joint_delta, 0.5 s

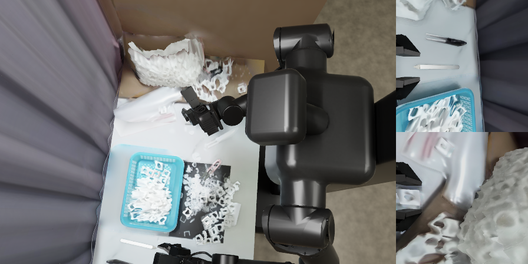R joints 17 -8 25 -102 -51 6 -75, 312 -197 19, 37 -45 -81, -77 -64 0, 37. L joints 31 23 17 -126 21 54 -9, 350 369 106, 68 -7 -73, -10 -99 0, 32. Camera 232 228 1366, 3 -24 -97, -99 -10 0

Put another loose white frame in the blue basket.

R495487511498488491494463 L500500500500500500500502
